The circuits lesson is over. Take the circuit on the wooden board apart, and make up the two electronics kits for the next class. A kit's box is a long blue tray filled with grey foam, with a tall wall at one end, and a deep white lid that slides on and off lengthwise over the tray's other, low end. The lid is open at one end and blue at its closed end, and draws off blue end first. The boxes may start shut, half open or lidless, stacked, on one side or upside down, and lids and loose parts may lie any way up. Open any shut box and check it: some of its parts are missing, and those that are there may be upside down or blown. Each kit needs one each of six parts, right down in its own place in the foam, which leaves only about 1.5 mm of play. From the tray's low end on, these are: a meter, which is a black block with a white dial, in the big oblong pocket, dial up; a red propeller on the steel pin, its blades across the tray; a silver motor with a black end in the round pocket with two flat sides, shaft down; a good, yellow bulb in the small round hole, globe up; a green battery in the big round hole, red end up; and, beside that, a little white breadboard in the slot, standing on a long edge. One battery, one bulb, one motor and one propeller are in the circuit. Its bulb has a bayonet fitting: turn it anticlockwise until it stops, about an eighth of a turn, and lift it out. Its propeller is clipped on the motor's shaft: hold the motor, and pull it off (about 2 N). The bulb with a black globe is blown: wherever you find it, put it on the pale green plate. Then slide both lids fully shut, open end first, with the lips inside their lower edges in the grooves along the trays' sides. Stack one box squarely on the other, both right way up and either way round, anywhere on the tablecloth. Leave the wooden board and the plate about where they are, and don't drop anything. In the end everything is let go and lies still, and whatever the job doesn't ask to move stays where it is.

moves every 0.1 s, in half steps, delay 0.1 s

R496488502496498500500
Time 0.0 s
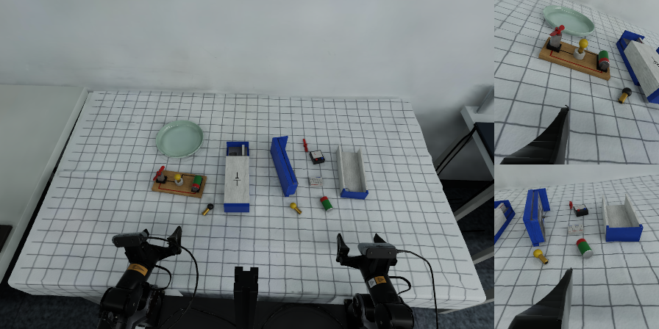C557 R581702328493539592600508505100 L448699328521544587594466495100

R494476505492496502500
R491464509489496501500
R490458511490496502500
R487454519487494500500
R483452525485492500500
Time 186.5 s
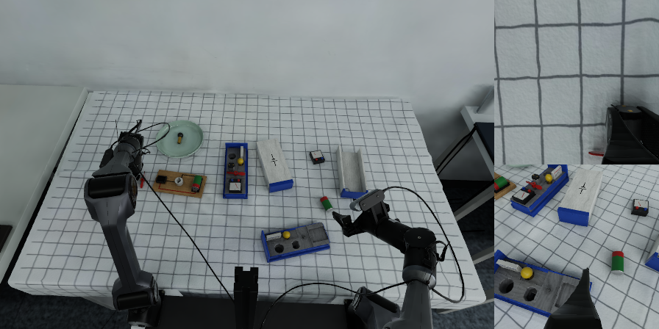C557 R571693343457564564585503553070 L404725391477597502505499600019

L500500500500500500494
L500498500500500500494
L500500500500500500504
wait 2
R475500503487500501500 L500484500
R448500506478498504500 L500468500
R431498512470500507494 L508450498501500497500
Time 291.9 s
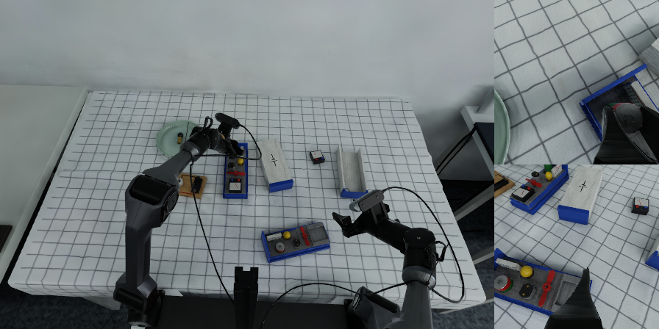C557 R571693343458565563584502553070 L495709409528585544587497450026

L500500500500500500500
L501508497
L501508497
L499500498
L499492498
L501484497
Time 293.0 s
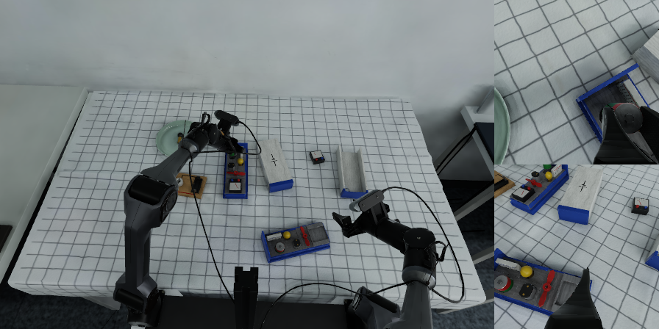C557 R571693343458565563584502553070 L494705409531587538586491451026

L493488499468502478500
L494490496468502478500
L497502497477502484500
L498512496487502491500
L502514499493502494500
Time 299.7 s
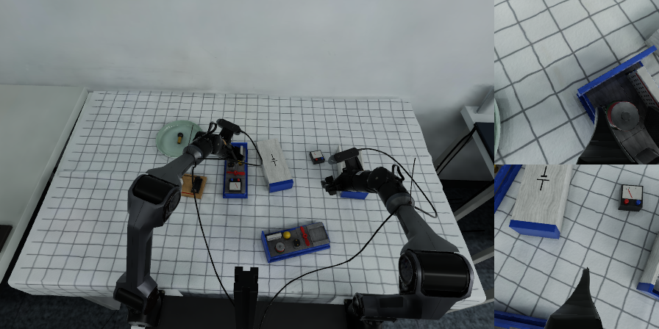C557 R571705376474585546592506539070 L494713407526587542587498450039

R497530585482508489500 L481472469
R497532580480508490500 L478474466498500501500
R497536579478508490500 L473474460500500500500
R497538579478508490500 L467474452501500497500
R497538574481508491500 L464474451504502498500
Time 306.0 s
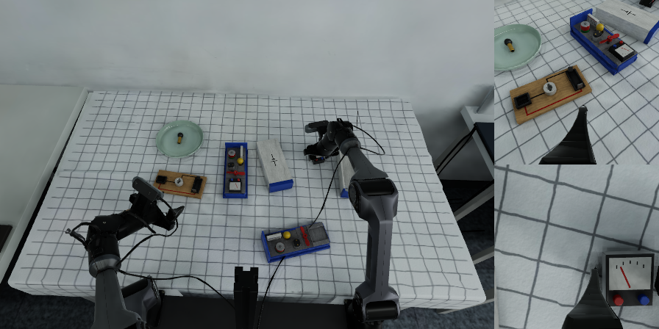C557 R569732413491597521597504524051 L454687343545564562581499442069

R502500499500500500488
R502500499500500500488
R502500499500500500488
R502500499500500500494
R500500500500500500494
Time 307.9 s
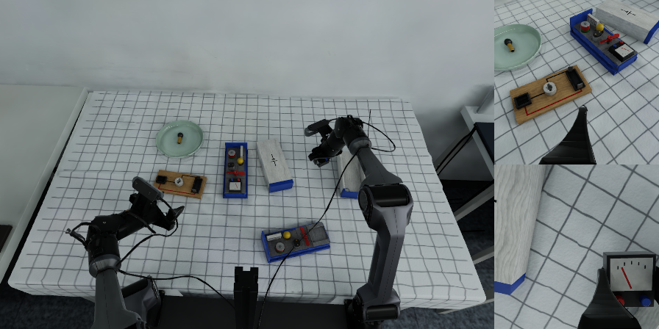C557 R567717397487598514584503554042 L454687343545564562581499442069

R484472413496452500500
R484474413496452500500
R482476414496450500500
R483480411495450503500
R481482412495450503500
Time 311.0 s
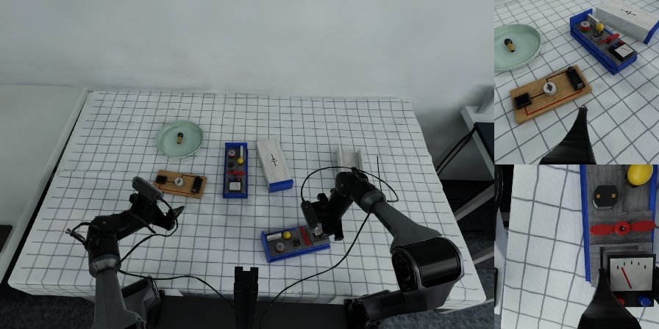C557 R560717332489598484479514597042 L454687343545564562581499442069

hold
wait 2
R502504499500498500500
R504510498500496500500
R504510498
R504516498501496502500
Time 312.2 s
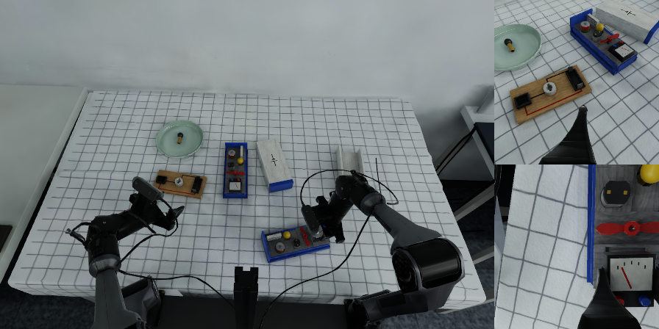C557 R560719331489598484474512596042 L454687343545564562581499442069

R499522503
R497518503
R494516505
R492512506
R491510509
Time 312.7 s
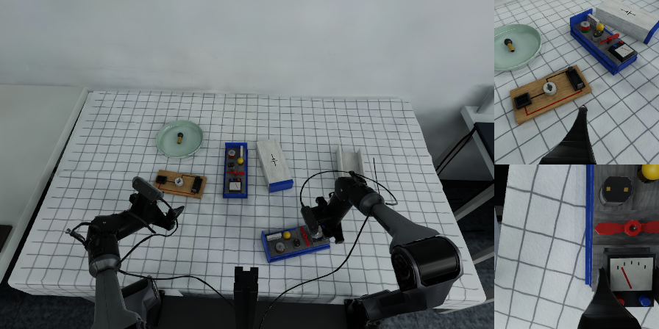C557 R560721332489598485474512596042 L454687343545564562581499442069

R491510509
R492508510
R492508510503504505500
R493510510506504508500
R497510508508504512500
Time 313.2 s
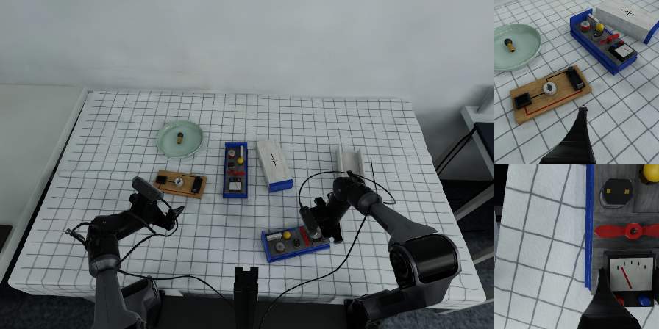C557 R560722332489598484473512596042 L454687343545564562581499442069

R496512502507504515500
R498514501508506516500
R499514498509506516500
R499512498505504511500
R497510499503504505500
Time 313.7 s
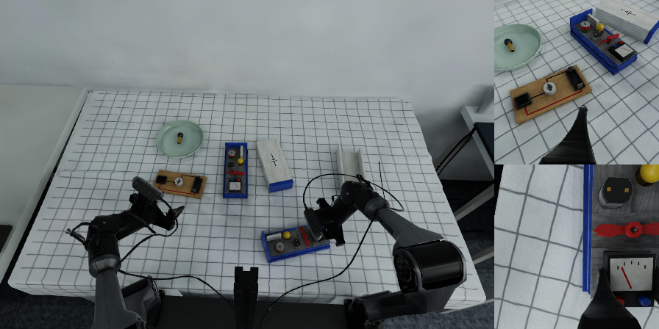C557 R560723332481598490473504596042 L454687343545564562581499442069

R497510499
R497510499
R497510499
R499512498499506503500
R500500500500500500500
R500500500500500500500
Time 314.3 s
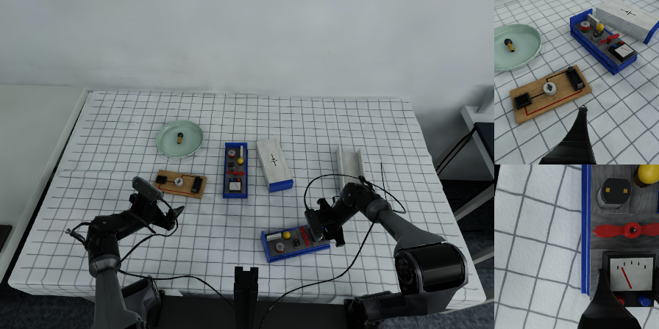C557 R559723332479598492474502596042 L454687343545564562581499442069

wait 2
R499500503497500499500
R499500503496502495500
R497502503493502494500
R497502503492502493500
R498504501495502498500
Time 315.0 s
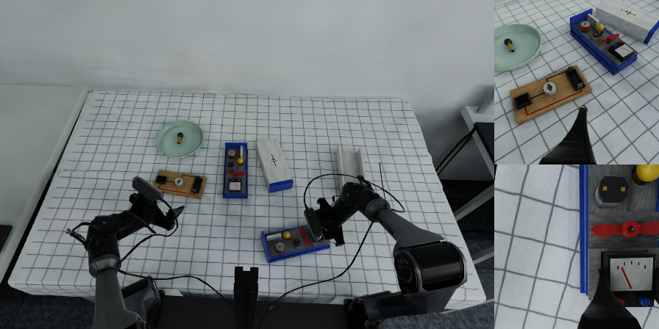C557 R559724333481598491474504597042 L454687343545564562581499442069

R498504501
R500504500502500504500
R500504500503500507500
R500504500503500507500
hold
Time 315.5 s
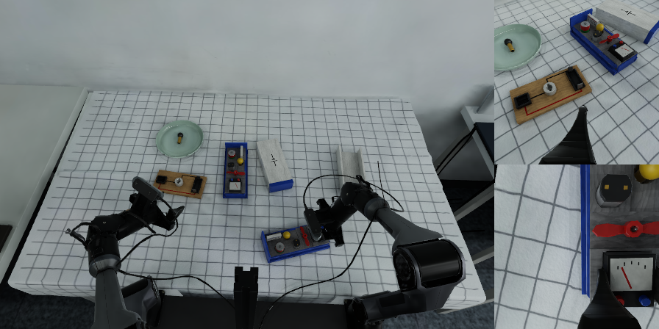C557 R559724332480598490474504597042 L454687343545564562581499442069

hold
hold
hold
R498500501500502500515
R497500499500502500515
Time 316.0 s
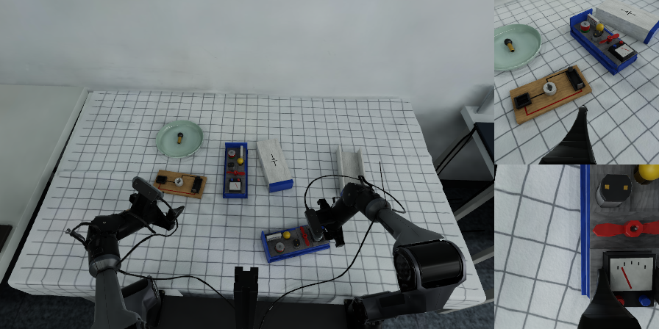C557 R559724332479597491474503597044 L454687343545564562581499442069

R499500498500500500509
hold
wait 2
R505482497
R511466499
R509444511500508500500
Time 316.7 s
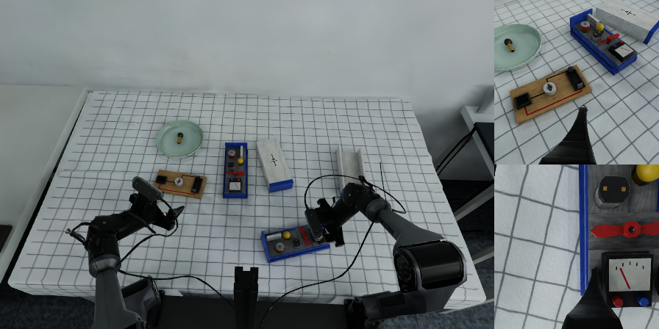C557 R559724332478597491474503597055 L454687343545564562581499442069

R509428529503516501500
R498428549506528504500
R490434560507536506500
R483446567507544506540
R477454570506546508540
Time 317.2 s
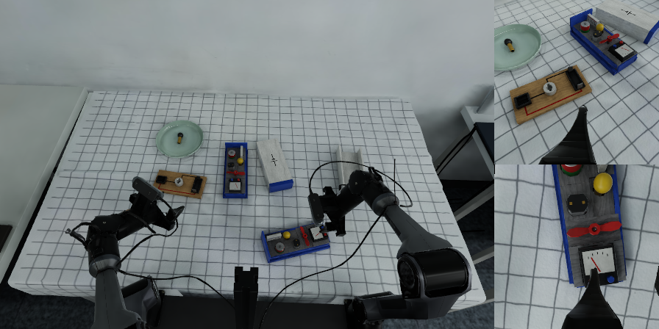C557 R559712339476597496490501599063 L454687343545564562581499442069

R471464571504546509530
R467472572504546509511
R465478576507548510500
R464482579509548509500
R463484581509548509500
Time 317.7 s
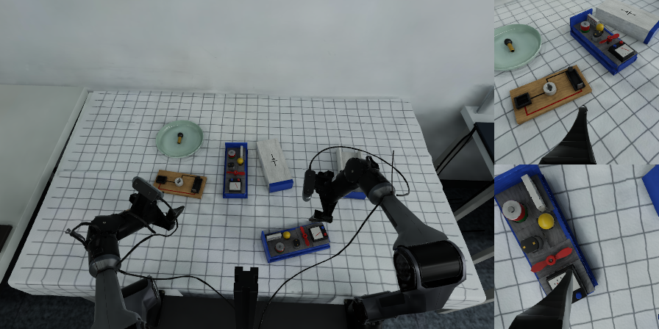C557 R553707351472596506522500598099 L454687343545564562581499442069

R463486581509548509500
R463490583509548509500
R466494584510546508500
R466496584510546507500
R466498584510546507500
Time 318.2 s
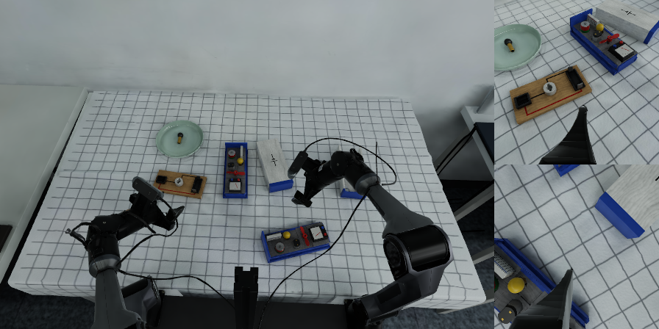C557 R545707366471594518553500585099 L454687343545564562581499442069

R464500585510546508500
R464502585512546508500
R464504585512546508500
R462506586512546508500
R462508586510546508500
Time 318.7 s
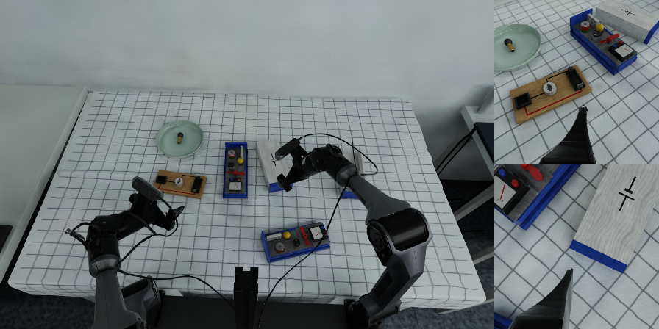C557 R538710380476592529578500563099 L454687343545564562581499442069

R462510586511546510500
R475504565510530507500
R477504559511526506500
R478504557511522504500
R475504556511524506500
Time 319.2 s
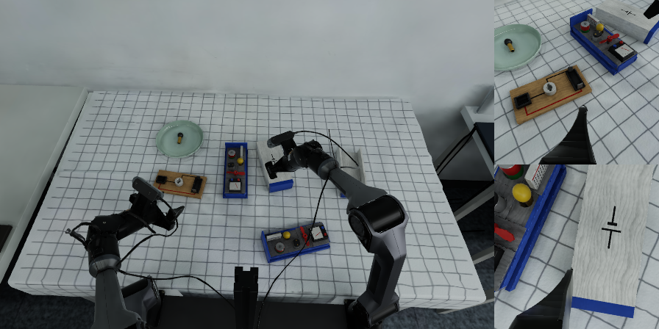C557 R533716393483591538592502539099 L454687343545564562581499442069

R479500549511520504500
R481498544509516505500
R483496539509512505500
R485496534508508503500
R487496530507506501500
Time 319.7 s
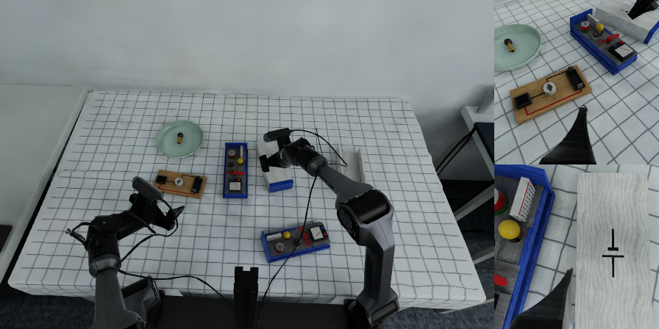C557 R530718399486590541596503528099 L454687343545564562581499442069

R487494530508506503500
R487494530508506503500
R488494527507506501500
R489492525507504501500
R491490519506502499500
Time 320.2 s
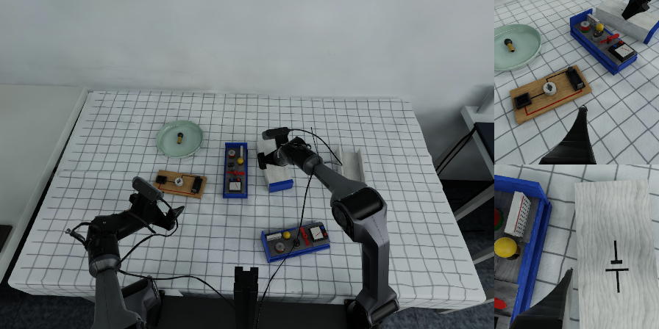C557 R529720403487589543597504522099 L454687343545564562581499442069

R493488514506500499500
R494488511506498499500
R496488511
R496488511
R496488511
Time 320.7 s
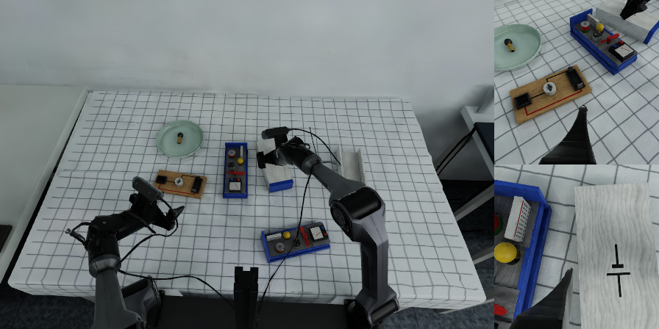C557 R529720403487589543598503522099 L454687343545564562581499442069

R495490509
R496496506
hold
hold
hold
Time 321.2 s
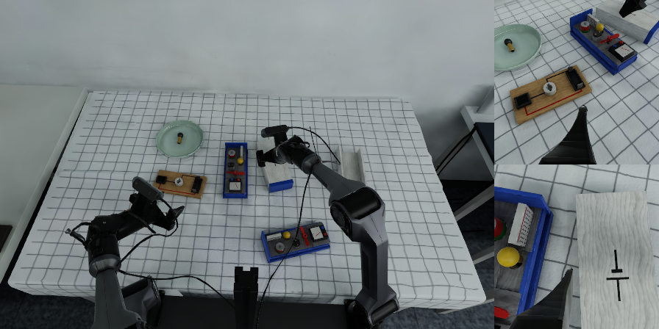C557 R528719405487588545597503523099 L454687343545564562581499442069

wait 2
R496512506
R492524512503496501500
R493532519
R495532518
R500524513
R499518512
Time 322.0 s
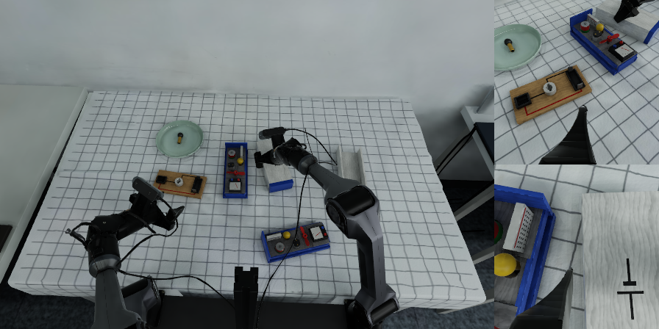C557 R526725407486588545597503524099 L454687343545564562581499442069

R499514512
R501514513
R502510510
R504510509
R505510511
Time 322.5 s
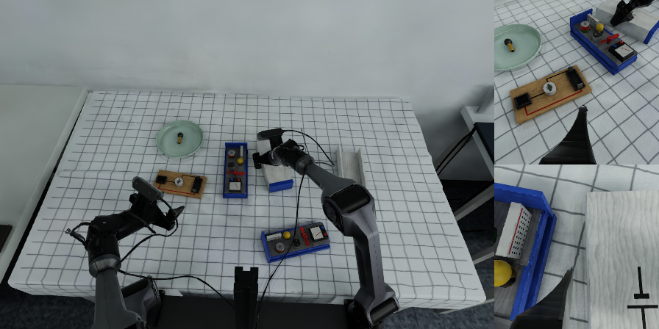C557 R525727408485588545597503525099 L454687343545564562581499442069

R505512511
R506508508
R507504506
R509500505500500500491
R509498505500500500491
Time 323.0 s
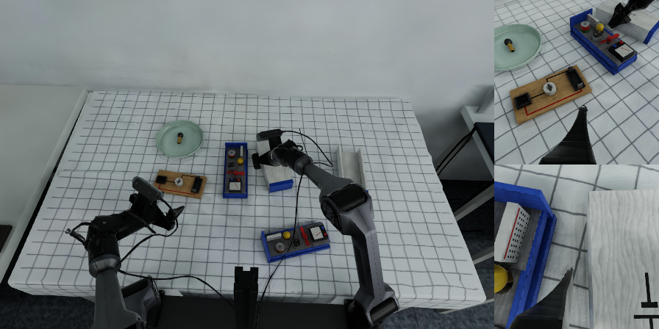C557 R525729409485588545597503525098 L454687343545564562581499442069

R509500505500502500482
R506500504500502500482
R505500502500502500482
R503500501500500500482
R503500501500500500491
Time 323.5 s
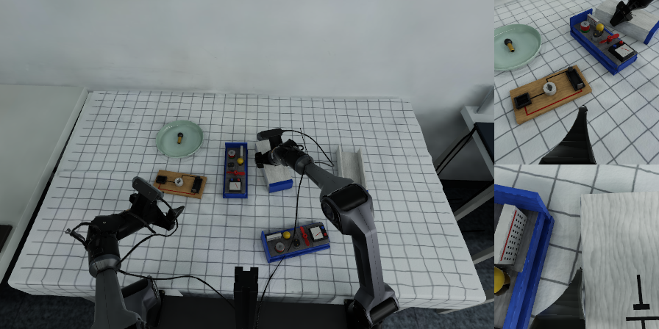C557 R525729410485588546597503525082 L454687343545564562581499442069

R503500501500502500491
R503500501500500500491
hold
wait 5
R499484498 L497482523494498492500
R499468498 L498464547491496484500
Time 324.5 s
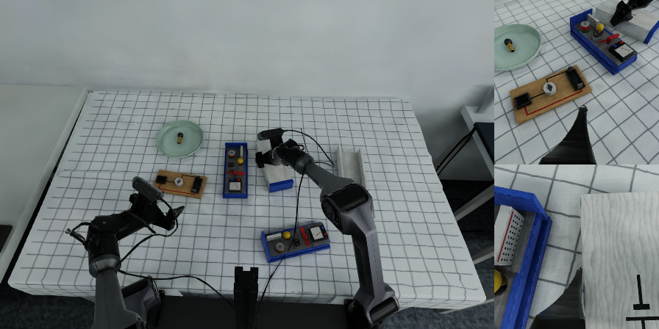C557 R526729410486588546597503525082 L454687343545564562581498442069

R498452490502502504490 L499454569485494478500
R496438482504504509490 L502454576483494473500
R492430477505506511490 L504458575481494473500
R490426465508506516490 L509462577481494473494
R489422452507508521490 L512468578481494473494
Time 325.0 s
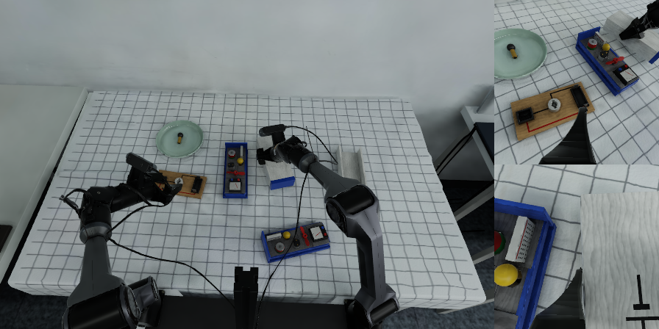C557 R526721409484586548597505524082 L453678357552563558583481447068

R489420448510508522490 L514472577481494473488
R482418442510508522490 L516478578479496474488
R479420439510508522490 L522484580479496474488
R479422435510508522490 L522488580479496474488
R484444455507506515490 L516492554485498483488
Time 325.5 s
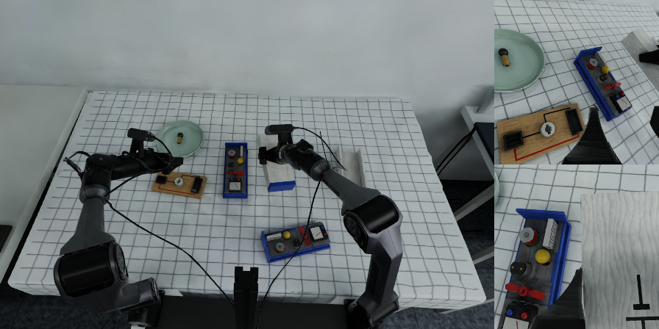C557 R525705398476581554597517518082 L454674376561561551579458456046

R482450451506506513490 L521496554485498483488
R479450441505506511490 L527500563483498482488
R475446428504508514490 L532502573479498479488
R480456447504504509490 L524502553484498485488
R478468442501506506490 L528506551484498485488
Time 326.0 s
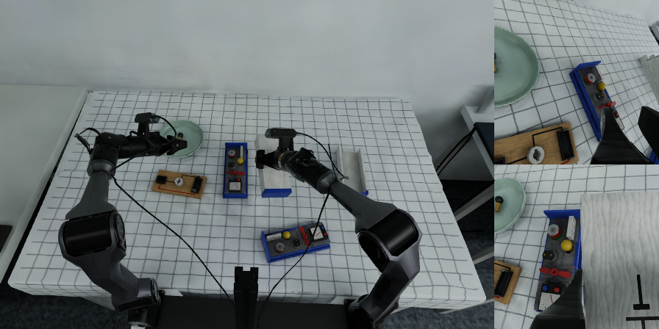C557 R521696389472577558596524515082 L457674388566559547575445463026

R474480430499506503490 L533512557484498483488
R470482415497508503490 L539516570479498479489
R478484438498506501490 L530512550484498485491
R477494440497508499490 L534516546483498486494
R472504434496506495490 L541520551482498484496
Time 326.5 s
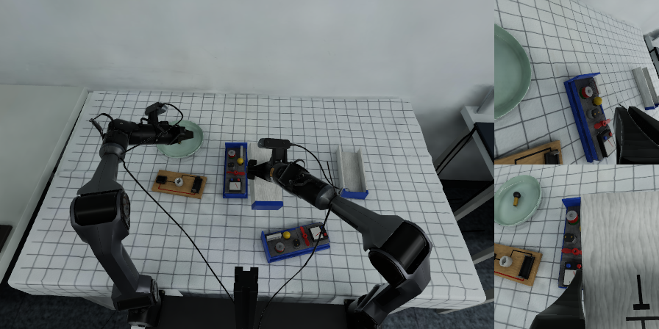C557 R515692377472576559596526512082 L461678400571557542570434472002

R467512423493508494490 L550526561478498481500
R478506442496506495490 L538520544483500488500
R478516448494508492490 L540524539483500488500
R473528446492508488490 L546530543483500486504
R466540441491508484490 L556538549478500486500
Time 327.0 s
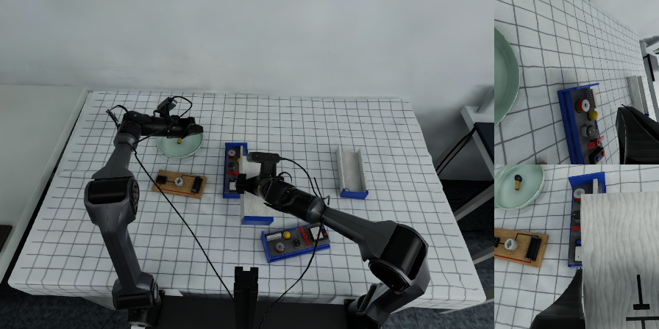C557 R508695365476579557597523508082 L468684411575555536564425483000

R474530457493506490490 L544528533483500488500
R474534463495506489490 L547530529484500490500
R471542465494506487490 L552534531484500490500
R467552462492506484490 L559540537481498487500
R466560465492506484490 L563546532479500488500
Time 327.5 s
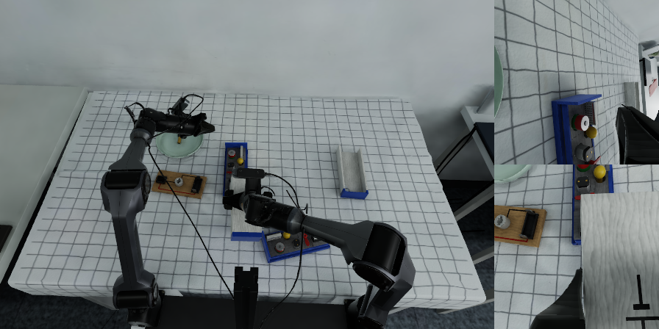C557 R501704356484584552599516504082 L476692420579553530558418494000

R469562470492506482490 L562548529479500488500
R476560480492506484490 L554538521482500491500
R483554486493504485490 L546530514488500492500
R488552492495504489490 L540522510490500493500
R492548497495504489490 L535520510493500494500
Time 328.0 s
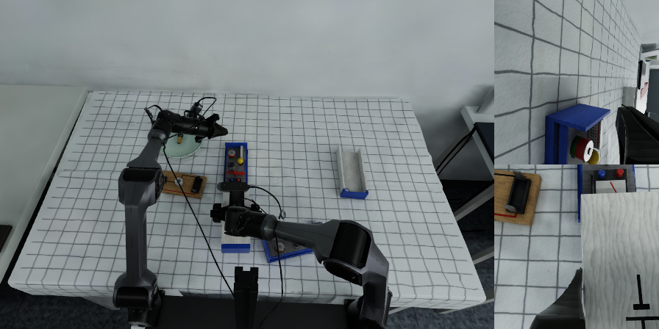C557 R495717352493588547600506503082 L486703426582552524552415506000

R497530497497504493490 L535518510493500494500
R500512496500504496490 L535520510493500494500
R502500495 L528512507494500496500
R502498495 L527510505
R502496495 L524508504497502497500
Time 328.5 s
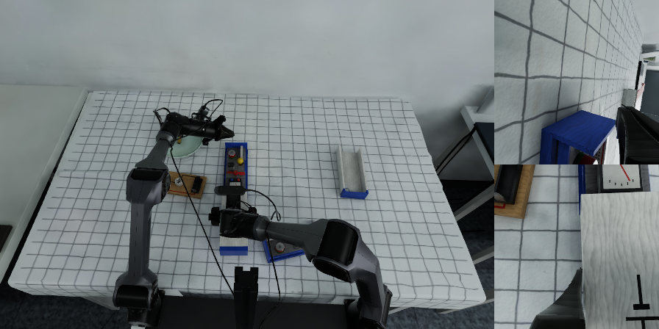C557 R494723352496589546600504502082 L491708428583551522550414512000

R502496495 L524508504
R503498497 L519506502
L520506500497502499500
L520506500
L522506501497500499500
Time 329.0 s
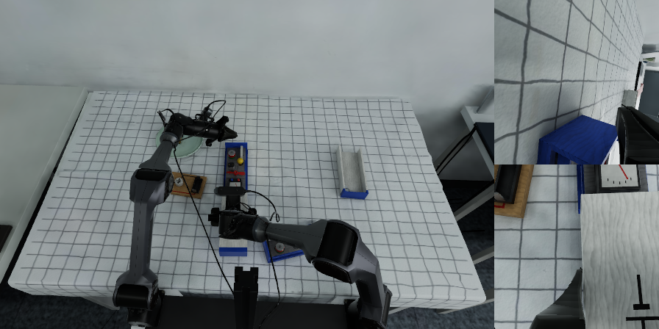C557 R494723352497589546600503500082 L494710429584550521548414514000

L522508501
L519506502499502498500
L512502503
L508498503
L507496501
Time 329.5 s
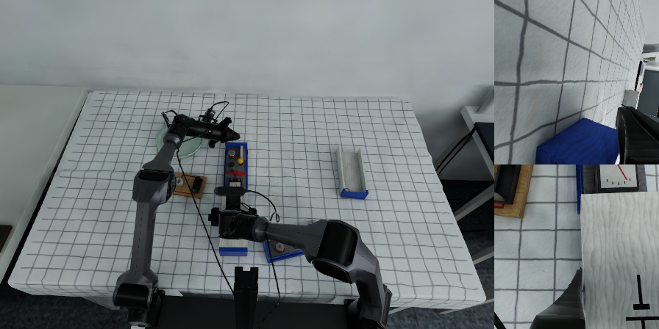C557 R494723352497589546600503500082 L496712429584550520548414515000

L507494501
L507496501
L506498499
L505498497
L504500498
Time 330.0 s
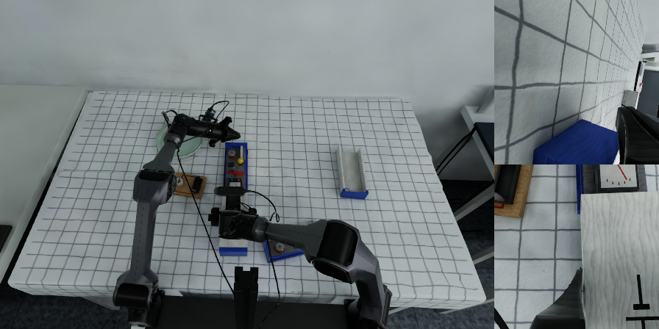C557 R494723352497589546600503500082 L496712429584550520548413514000

hold
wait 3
R499502507 L502502495
R497506512499498503490 L502504490
R499506518 L502506486
R496502520 L501500488
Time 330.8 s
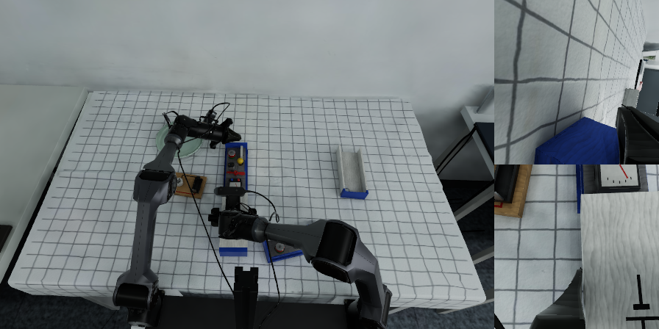C557 R494723352498589546600502500082 L497713428585550519547413516000

R496502520 L501500488
R495502518 L502504486
R494506511 L503504488
R495508509 L502506490
R494510505 L502506495
